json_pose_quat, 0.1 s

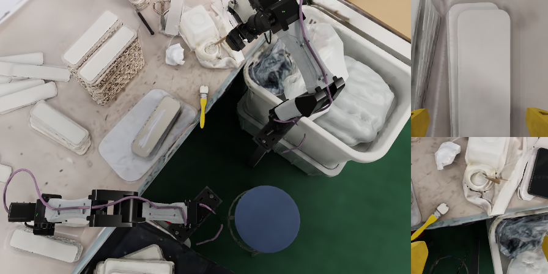R 273 -277 320, 48 -1 -88, 0 -100 2, 94. L 364 587 57, 28 28 -92, 66 -75 -3, 80. Camera -66 243 1260, 19 -19 -96, -72 -70 0
{"right": {"position": [0.273, -0.277, 0.320], "rotation": [0.008, 0.969, 0.003, 0.246], "gripper": 0.094}, "left": {"position": [0.364, 0.587, 0.057], "rotation": [0.083, -0.917, -0.343, -0.184], "gripper": 0.080}}

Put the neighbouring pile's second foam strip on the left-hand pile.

{"left": {"position": [0.365, 0.587, 0.056], "rotation": [0.080, -0.917, -0.344, -0.184]}}
